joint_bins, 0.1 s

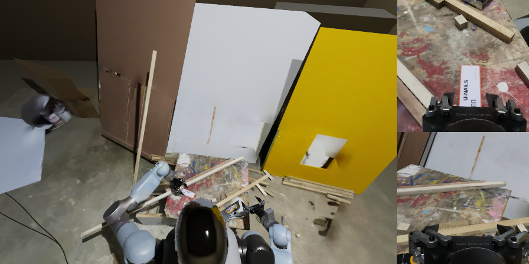R joints -112 77 72 135 18 -31 -38, 302 -341 161, 80 20 -57, 25 -97 1, 103. L joints 14 -51 26 -84 1 7 82, 418 87 47, -22 -48 -85, -91 42 0, 58. Camera -49 10 1250, 66 -3 -75, -5 -100 0

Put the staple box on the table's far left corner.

128 128 128 128 128 128 128 255 128 128 128 128 128 128 128 142
